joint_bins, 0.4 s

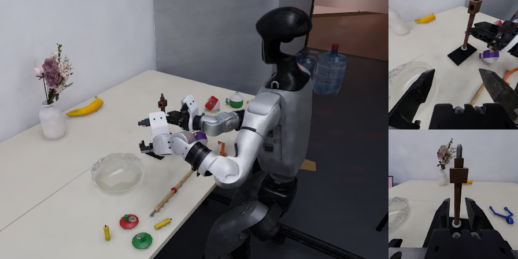R joints -39 3 53 12 25 7 -57, 367 67 136, 99 10 -3, 10 -99 0, 29. L joints -5 59 17 -14 -38 41 -48, 298 211 138, 63 -58 -51, -67 -74 2, 86. Camera -264 889 718, 46 -72 -52, -84 -54 0

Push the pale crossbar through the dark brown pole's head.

140 122 137 106 124 135 119 85 130 159 108 165 159 83 76 199
